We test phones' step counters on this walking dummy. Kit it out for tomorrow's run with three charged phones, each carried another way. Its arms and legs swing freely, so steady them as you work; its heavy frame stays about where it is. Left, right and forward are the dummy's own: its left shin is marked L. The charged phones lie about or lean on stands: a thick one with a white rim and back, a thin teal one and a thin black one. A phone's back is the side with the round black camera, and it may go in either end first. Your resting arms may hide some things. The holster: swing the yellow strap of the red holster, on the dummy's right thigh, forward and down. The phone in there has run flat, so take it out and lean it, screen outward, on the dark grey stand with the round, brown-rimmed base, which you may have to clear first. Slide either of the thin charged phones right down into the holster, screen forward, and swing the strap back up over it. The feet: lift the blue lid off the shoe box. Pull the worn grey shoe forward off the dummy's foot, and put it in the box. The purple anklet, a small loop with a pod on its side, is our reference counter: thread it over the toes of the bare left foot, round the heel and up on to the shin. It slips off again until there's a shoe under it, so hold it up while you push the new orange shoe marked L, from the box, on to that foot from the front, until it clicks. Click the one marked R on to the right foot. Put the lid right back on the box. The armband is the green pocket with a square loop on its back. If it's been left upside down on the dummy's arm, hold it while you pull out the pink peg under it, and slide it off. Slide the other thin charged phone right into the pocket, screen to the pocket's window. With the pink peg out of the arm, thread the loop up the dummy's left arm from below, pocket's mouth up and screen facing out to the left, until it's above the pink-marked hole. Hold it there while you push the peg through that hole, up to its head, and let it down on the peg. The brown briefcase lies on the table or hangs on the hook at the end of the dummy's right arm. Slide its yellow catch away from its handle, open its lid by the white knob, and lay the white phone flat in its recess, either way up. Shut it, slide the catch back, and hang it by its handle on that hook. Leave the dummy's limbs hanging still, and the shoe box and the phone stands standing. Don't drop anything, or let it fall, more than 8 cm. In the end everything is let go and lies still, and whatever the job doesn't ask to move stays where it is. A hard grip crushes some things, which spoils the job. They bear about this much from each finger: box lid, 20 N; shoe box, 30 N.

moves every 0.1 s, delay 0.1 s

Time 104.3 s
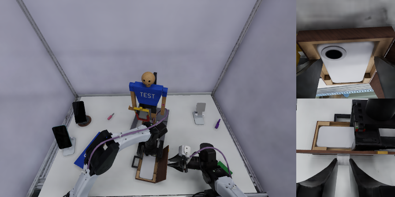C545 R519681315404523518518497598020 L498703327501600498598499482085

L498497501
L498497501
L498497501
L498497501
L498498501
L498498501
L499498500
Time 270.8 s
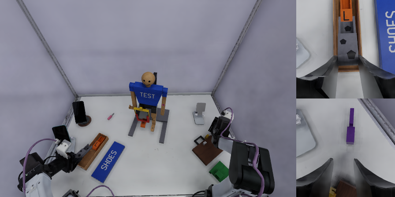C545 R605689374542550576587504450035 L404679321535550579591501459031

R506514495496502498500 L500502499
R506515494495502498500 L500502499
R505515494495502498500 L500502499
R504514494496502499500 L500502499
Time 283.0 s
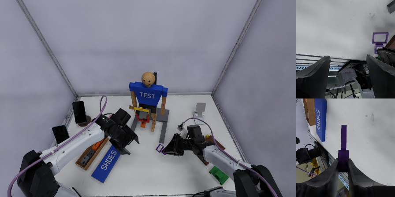C545 R514683330420555526556583497015 L477669330529595512568470567060

R466478488498491518490 L516498496487491497500
R471478491499492516490 L512499495489493498500
R476479492500493515490 L509499495491494498500
R479480493500493513490 L507499495492495498500
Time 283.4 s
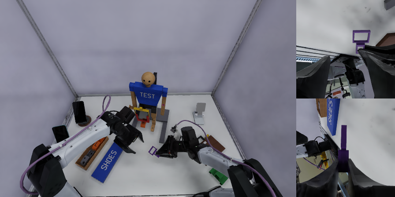C545 R505682326413546519546589497015 L483668331532595506561475575060

R482481493500494512490 L506499495493496499500
R484481494500494511490 L505500496494497499500
R486483494500494510490 L505500496495498499500
R486484493500494509490 L504501496495498499500
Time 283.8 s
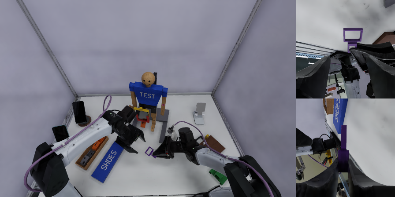C545 R501680325410541516541591497015 L485667331534594503558477578060

R487485493500494509490 L504500496495498500500
R489485493500494508490 L503501496495498500500
R492486495500495507490 L501501496496499500500
R494486496500496506490 L499502496497499500500
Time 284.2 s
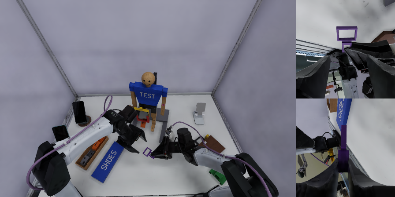C545 R498680324409538514538592497015 L487667331535594501556478580060

R495486496500496506490 L499502496
R495487495500496505490 L498502496
R496487495501495505490 L498502496
R496489496501496504490 L498502497
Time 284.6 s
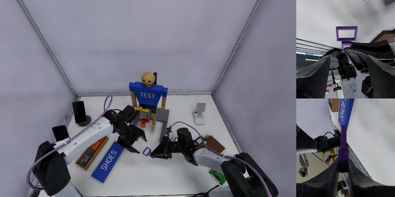C545 R498679324408537514537593497015 L487667331535593500555479581060

R497490498501497504490 L498502497
R498492500501498502490 L498502498
R499494501 L498502499
R499496502 L499502499
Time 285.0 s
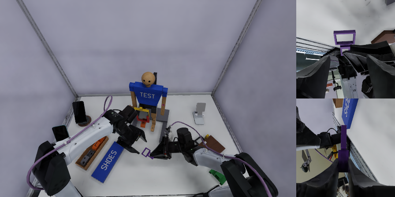C545 R497677322406534510534594498015 L487667330535594500555479581060

R500497503 L499502499
R500497503 L499502499
R500498502 L499502499
hold
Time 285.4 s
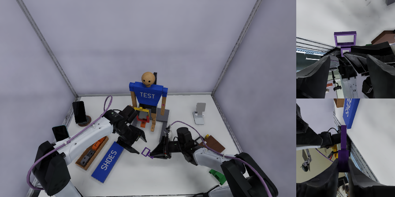C545 R497676323406533510533594499015 L487667330535594499555480581060

hold
hold
hold
hold
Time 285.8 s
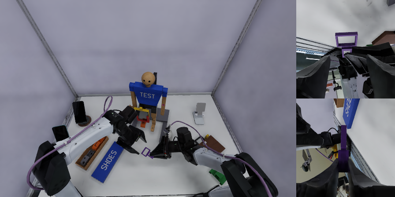C545 R497676323406533510533594498015 L487667330535594499555480581060

hold
hold
hold
hold
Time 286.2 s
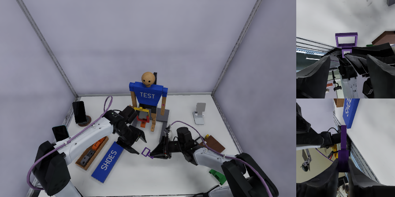C545 R497676322406533510533594498015 L487667330535594499555480581060

hold
L505508499499501500500
L508516497
L511520496498501500500
L513521498
L513518502
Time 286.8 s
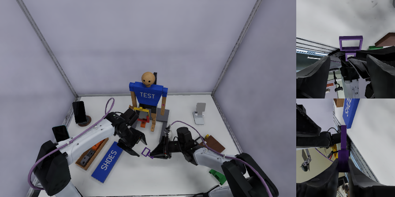C545 R497676322406533510534594499015 L487671328534594497556483581060

L511515504
L510512505
L508509505
L508509504
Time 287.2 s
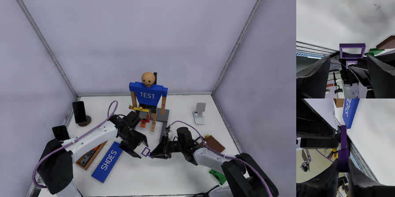C545 R497676323406534510534594499015 L489675328534594496556483581060

L508510503
L508511502
L508510502
L506508503
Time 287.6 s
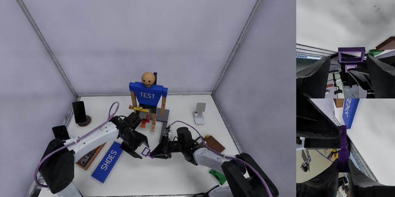C545 R497676323406534510534594499015 L490677328534594496556483581060

L505505503
L505504503
L504503503
L504503503
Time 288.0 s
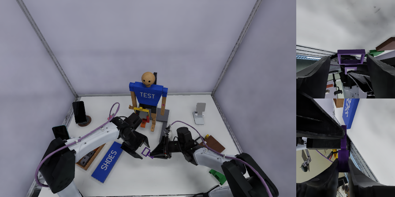C545 R497676323406534510534594499015 L491678328534594497556482581060

L503503502
L503501502
L502500501
hold
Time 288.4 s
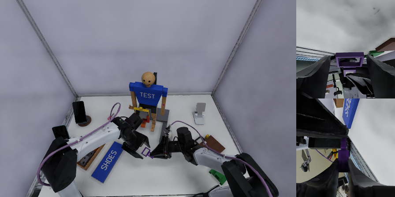C545 R497676323406534510534594499015 L491679328535594497556482581060

hold
L500499500499500500460
L500499500499500500460
L500499500499500500460
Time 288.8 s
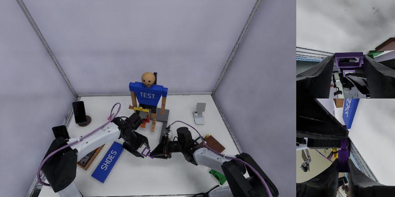C545 R497676323406534510534594499015 L492679328535594497556482581045

L499499499499500500460
L500499500499500500460
L499499500499500500460
hold
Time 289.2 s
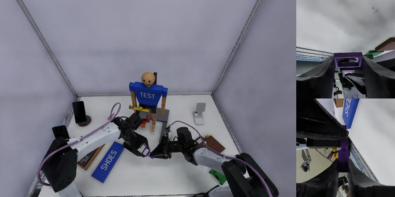C545 R497677323406534510534594498015 L492679328535594497556482581041

hold
hold
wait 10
R500500501501500501520
R500500501501500501520
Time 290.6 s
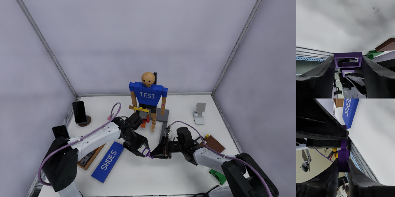C545 R497676322406534510534594498016 L492679328535594496556482581041

R500500500501500501518
R500502498 L501500503
R501504497 L500501504503500500490
R501504497497500499500 L500501504503500500490
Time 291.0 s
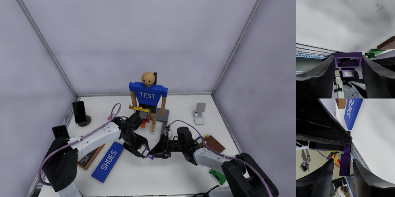C545 R496675323406532511532595502034 L492679327535593494556484581041

R501504497497500499500 L500501505503500500490
R515499495497501499500 L500501504503500500490
R529494493497501499500 L500501504503500500490
R531493492497501499500 L500501503
R512498494498507499500 L499501502
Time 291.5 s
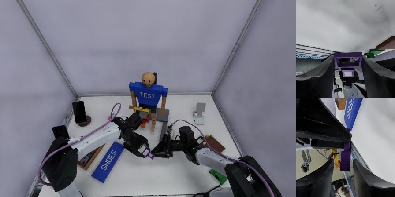C545 R500673325406532514532595501034 L492679328536593495556483581041

R489507494497512499500
R485511495495511499500 L487503504498496502490
R491505502497510500500 L476505508495491503490
R499497511500508502500 L463508513492486504490
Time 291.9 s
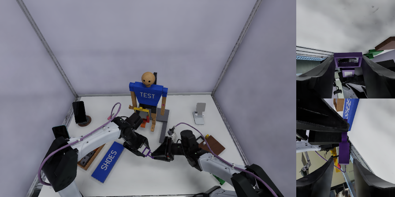C545 R499675321408534519534594498034 L492679329536593496555482581041

R502497509500506502500 L454510515489482505490
R503499505500504501500 L460508508490485505490
R503501503499503500500 L461506505489484505490
R503502502 L461506504488484505490
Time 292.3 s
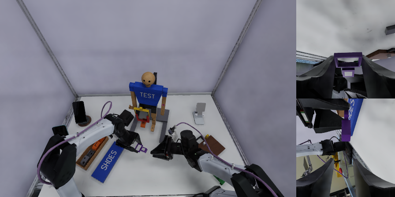C545 R499674324408533523533594497034 L480682336533594497543488589041

L464505502488485504490
R488502504500507501500 L460506504487483505490
R475504509501514501500 L459509503486483505490
R473504510502515501500 L464509500486485505490
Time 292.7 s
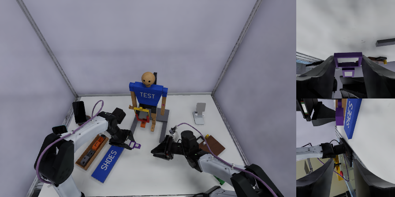C545 R499675325410533528533594495034 L470683340531595496530495595041

R468505515502519501500 L461511501485483505490
R468506523503524501500 L460514502484483506490
R473506523503522501500 L465514500485485505490
R469505523503524501500 L465513501485485505490
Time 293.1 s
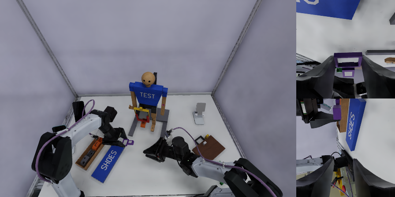C545 R488677325414533539533594492034 L459685344529595493515502599041

R469501528504526502500 L469509502487486504490
R473497528505523502500 L476506500488489504490
R471493526506522503500 L485503499491492503490
R475491526506521503500 L493501495492495502490
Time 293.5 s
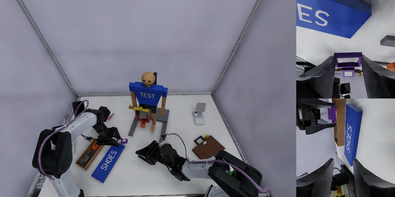C545 R479682328423535554533593487034 L450688346528596490504510599041

R476493525505520503500 L497500493493497501490
R477495519504517502500 L497500494493497501490
R486496516503513502500 L497500494494497501490
R488496514503511501500 L497500495494497501490
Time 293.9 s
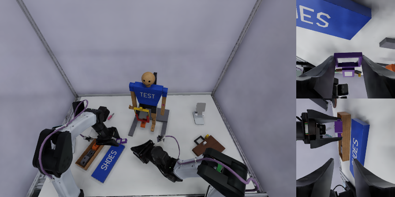C545 R473681333432532567530594485034 L450688346527596489503511599041

R488497512503510501500 L497501495495497501490
R486498510502509501500 L498501496496498501490
R484499507502507501500 L498501497
R486500507502507500500 L499500499
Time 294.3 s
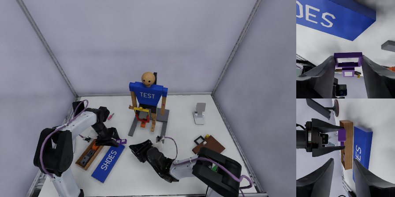C545 R470681335438530573528595484034 L449688345527595485501515599041

R486500508502507500500
R487500507502506500500
R490500506501505500500
R493500504501503499500
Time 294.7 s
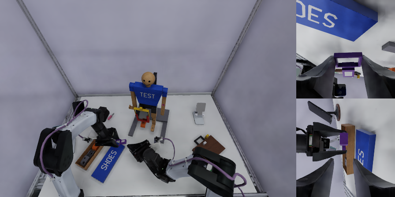C545 R468681336442529576526595484034 L449688345526595484500516599041

R494500503
R493501502
R493501501
R494502501
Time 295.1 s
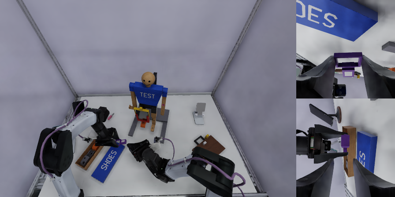C545 R467680337443528577525595484034 L449688345526595484500516599041

R498504500
R500505500
R501505500
R500504500
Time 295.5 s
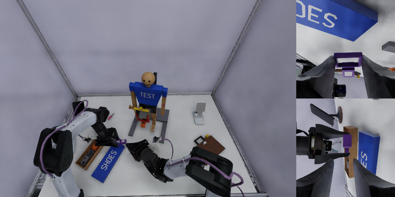C545 R466680337443528578525596485034 L449688345526595484500516599041

R500503499
hold
hold
hold
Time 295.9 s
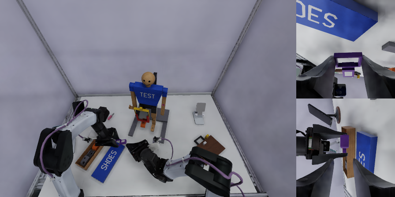C545 R466681337444529577526595484034 L449688345526595484500516599041

hold
R494502507
R490504513
R487506517
R489506515
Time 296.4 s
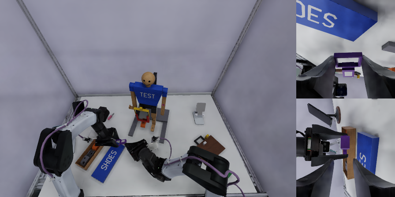C545 R464682339444529577527595484034 L449688345527595484500516599041

R492504515
R494502513
R494501511
R496501507
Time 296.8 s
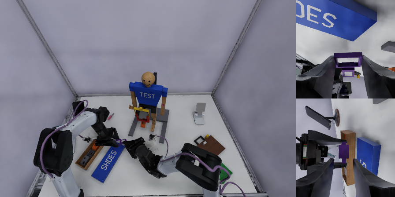C545 R461684343444529578527595484034 L449688345527595485500516599041

R496501507
R496501507
R495502509
R496502508
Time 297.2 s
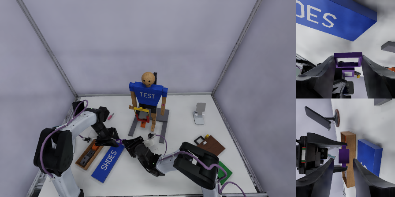C545 R459685344444529578527595484034 L449688345527595485500516599041

R498501506
R499500503
R500499502
R500499502
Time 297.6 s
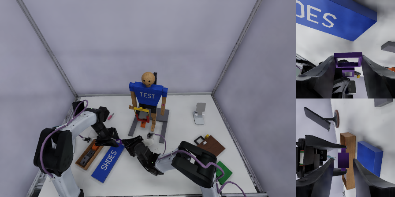C545 R458685346444529578527595484034 L449688345527595485500516599041

R500499502
R500498502
R500498501
hold
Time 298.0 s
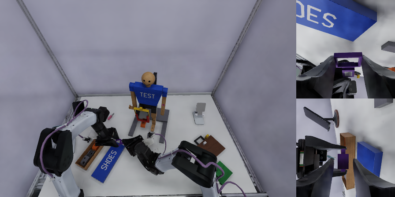C545 R459685346444529577527595484034 L449688345527595485500516599041

R499498500
hold
R500498501501500501466
R500498501501500501466
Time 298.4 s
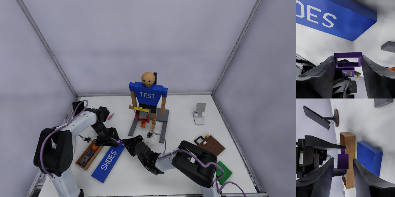C545 R458685346443529577528595484027 L449688345527595485500516599041

R500498501501500501479
R500499500501500501486
R500499500500500501486
R500499500500500500486
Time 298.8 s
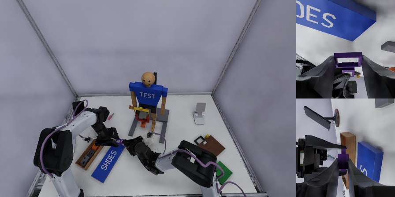C545 R458685346443529577527595485015 L449688345526595485500516599041

hold
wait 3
L501500499499500499520
L500500499499500499520
L500500499499500499519
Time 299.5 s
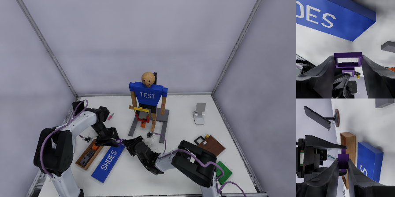C545 R458685346443529577527595485015 L449688345526595485500516599050

hold
hold
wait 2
L497485502
L494470504500500500500
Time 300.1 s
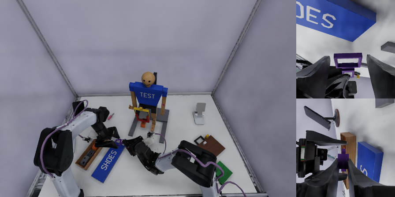C545 R458685346443529577527595485015 L449688345527595485500516599060

L493468504
L499472501505505504490
L505479496509511508490
R511502502496502502490 L512483496514515511493
